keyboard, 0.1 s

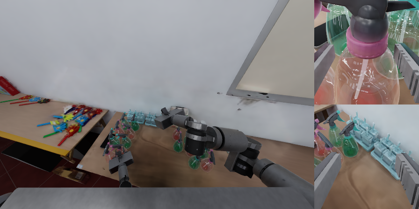R 17 457 420, -45 57 69, 84 -1 55, 41. L -284 764 339, -43 37 83, 89 0 46, 46. Base. Camera 895, 0 66 75, 100 0 0

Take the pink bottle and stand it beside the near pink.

R> x1 L> d2 s4 x1
